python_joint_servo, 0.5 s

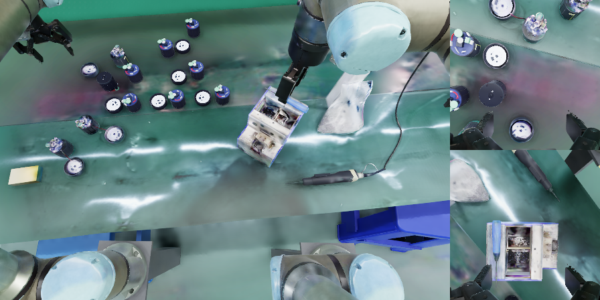R joints 92 -98 103 -96 -90 -54, 430 -157 294, -1 1 -100, -83 55 1, 88. L joints 99 -67 82 -105 -90 -10, 620 534 200, 0 0 -100, -34 94 0, 87. Camera 82 -2 764, 37 1 -93, 1 -100 -1
right.servo_j([1.606, -1.702, 1.792, -1.670, -1.573, -0.939])
right.gripper.move(0.088)
left.servo_j([1.727, -1.164, 1.423, -1.840, -1.578, -0.181])
left.gripper.move(0.087)

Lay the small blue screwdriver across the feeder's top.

finish()
